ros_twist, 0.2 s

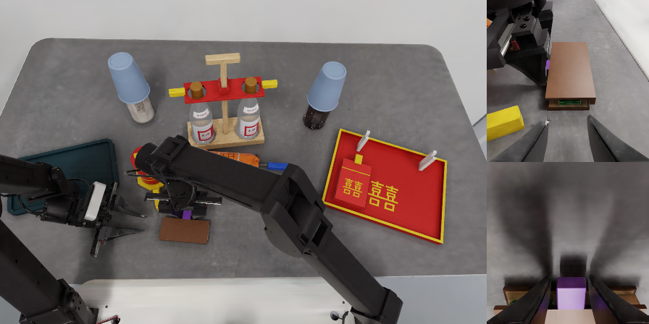R 229 102 15, -17 1 -99, -8 -100 0, 31. L 201 207 38, -7 -91 -40, -100 8 0, 31. Camera -2 -12 747, 46 -3 -89, -1 -100 3

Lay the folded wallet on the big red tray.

right_twist: {linear: {x: 0.006, y: -0.004, z: 0.057}, angular: {x: 0.01, y: -0.01, z: 0.09}}
right_gripper: {position: 0.031}
left_twist: {linear: {x: 0.000, y: 0.000, z: 0.000}, angular: {x: 0.00, y: 0.00, z: 0.00}}
left_gripper: {position: 0.031}
